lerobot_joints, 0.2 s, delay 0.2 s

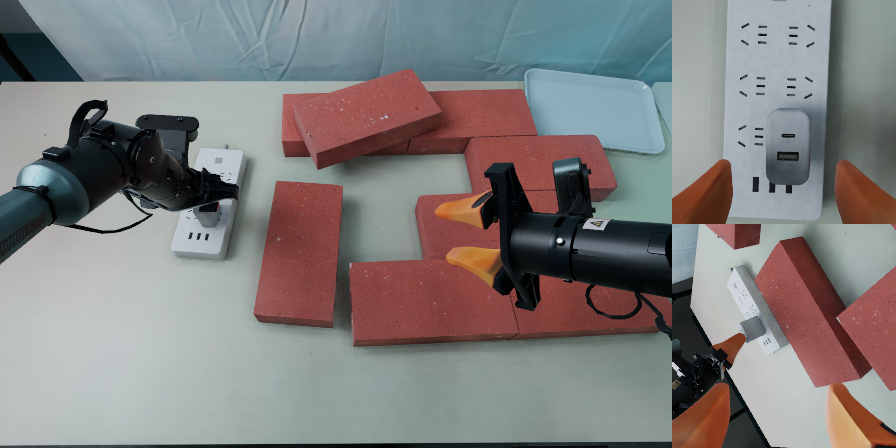R joints 6 67 -43 55 48 26, 265 -131 236, 43 65 -63, -56 -35 -75, 56. L joints -15 103 -68 3 42 -11, 391 219 104, 31 0 -95, -7 -100 -2, 56. Camera 64 3 647, 46 0 -89, -1 -100 0
{"right_j1.pos": 6.1, "right_j2.pos": 67.5, "right_j3.pos": -43.4, "right_j4.pos": 55.2, "right_j5.pos": 47.9, "right_j6.pos": 26.2, "right_grip.pos": 56, "left_j1.pos": -14.7, "left_j2.pos": 103.5, "left_j3.pos": -68.1, "left_j4.pos": 3.2, "left_j5.pos": 42.5, "left_j6.pos": -11.4, "left_grip.pos": 57}

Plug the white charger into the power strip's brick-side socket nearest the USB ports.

{"right_j1.pos": 6.1, "right_j2.pos": 67.5, "right_j3.pos": -43.4, "right_j4.pos": 55.2, "right_j5.pos": 47.9, "right_j6.pos": 26.2, "right_grip.pos": 57, "left_j1.pos": -14.7, "left_j2.pos": 97.1, "left_j3.pos": -72.3, "left_j4.pos": 2.5, "left_j5.pos": 52.5, "left_j6.pos": -10.4, "left_grip.pos": 58}
